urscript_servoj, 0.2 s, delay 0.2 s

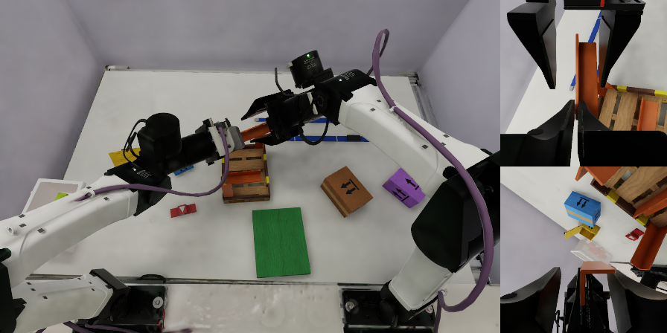R joints 28 109 95 -43 -23 93, 372 6 194, 25 59 -77, -77 -36 -52, 51. L joints -31 81 43 22 26 39, 351 45 196, 54 -81 -23, -78 -37 -51, 3. Camera 9 3 706, 45 1 -89, 2 -100 -1
servoj([0.4842, 1.9057, 1.6549, -0.7440, -0.4038, 1.6148]) # right
rq_move(114) # right
servoj([-0.5395, 1.4220, 0.7589, 0.3887, 0.4512, 0.6795]) # left
rq_move(247) # left

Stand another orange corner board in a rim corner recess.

servoj([0.4839, 1.9085, 1.6661, -0.7571, -0.4075, 1.6169]) # right
rq_move(255) # right
servoj([-0.5359, 1.4220, 0.7577, 0.3909, 0.4600, 0.6831]) # left
rq_move(255) # left
